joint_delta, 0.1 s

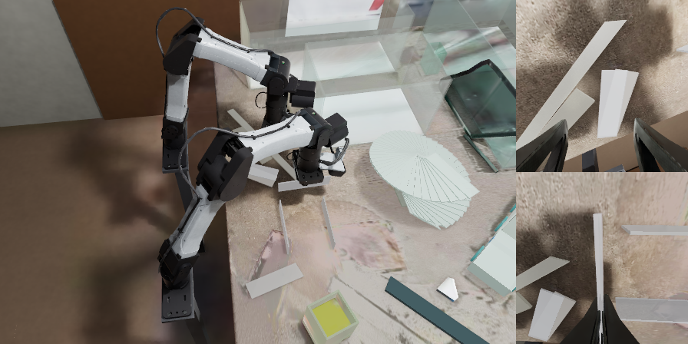R joints 28 124 108 -73 -2 27, 372 -23 93, 2 4 -100, 2 -100 -4, 3. L joints -16 101 81 -69 10 3, 304 115 109, -4 -16 -99, -32 -93 17, 60. Camera 159 -673 1082, 7 58 -81, 99 -12 0

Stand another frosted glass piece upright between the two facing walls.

R498503452532517513497 L490481486495444521501
